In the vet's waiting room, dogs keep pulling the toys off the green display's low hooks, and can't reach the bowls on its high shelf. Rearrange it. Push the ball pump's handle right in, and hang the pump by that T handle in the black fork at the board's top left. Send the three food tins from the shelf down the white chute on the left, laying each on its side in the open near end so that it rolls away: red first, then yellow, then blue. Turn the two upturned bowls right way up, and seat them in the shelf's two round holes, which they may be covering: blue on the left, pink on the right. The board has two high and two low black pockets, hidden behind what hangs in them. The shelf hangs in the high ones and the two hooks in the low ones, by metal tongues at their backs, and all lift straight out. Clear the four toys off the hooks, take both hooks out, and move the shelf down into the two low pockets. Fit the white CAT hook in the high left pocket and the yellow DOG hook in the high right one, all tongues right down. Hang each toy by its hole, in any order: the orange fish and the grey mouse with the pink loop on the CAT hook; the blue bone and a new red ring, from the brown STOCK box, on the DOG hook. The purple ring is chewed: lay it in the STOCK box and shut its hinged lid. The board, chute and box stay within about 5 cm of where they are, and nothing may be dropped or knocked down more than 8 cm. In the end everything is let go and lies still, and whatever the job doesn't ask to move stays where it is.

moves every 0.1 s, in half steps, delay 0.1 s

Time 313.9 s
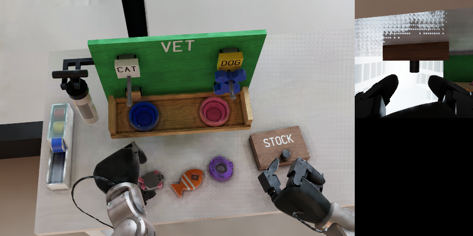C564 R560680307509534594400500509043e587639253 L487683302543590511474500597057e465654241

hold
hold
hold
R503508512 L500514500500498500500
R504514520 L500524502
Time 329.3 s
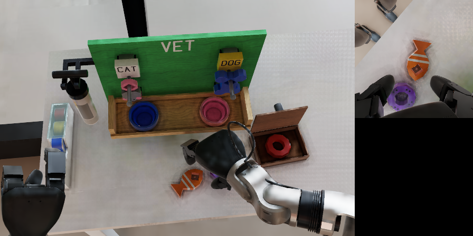C564 R513683303476596488432492572051e571640270 L445648296477543587549427548045e438624226

R474502498472522503505 L498500496e503506486
R490500499488510503505 L501504494
R496498498500502502505 L502502496
R492496497502498502505 L503508494
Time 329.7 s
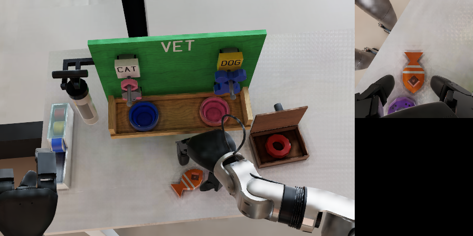C564 R511684303473594479440501580052e566642271 L445647296477542588547425548045e439625225

R492496495502498502505 L503508494
R492496495502498502505 L503508494
R492496495 L503508494
R490496495 L503508494
R490496495 L503508494
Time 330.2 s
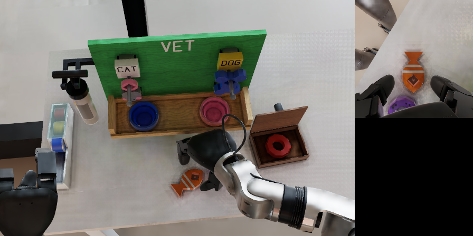C564 R511684303473594479440501580052e566642271 L445647296477542588547426548045e439625224

R490496495 L500506496
R490496495 L500504498
R490496495 L500504498
R492496497
